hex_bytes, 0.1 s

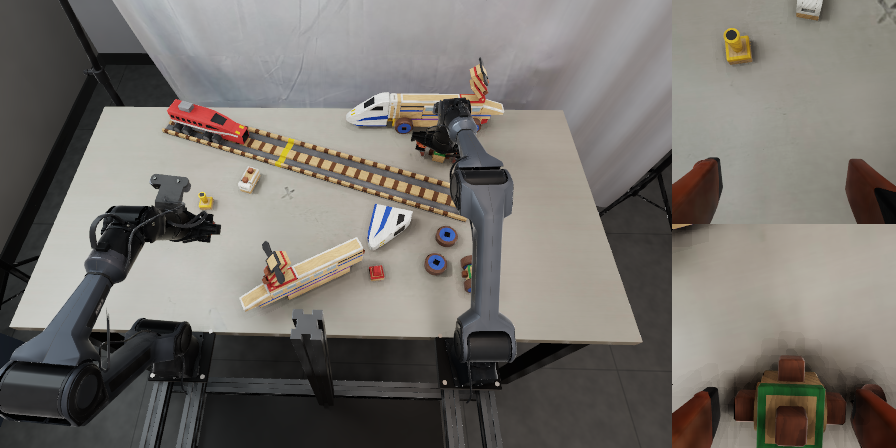R 268 883 734, 7 97 25, 96 0 -29, 78. L -313 741 433, 7 87 49, 99 1 -14, 71. Camera 903, -1 86 50, 100 2 0

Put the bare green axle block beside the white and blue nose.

8008008007FE804809902800800800800800800477
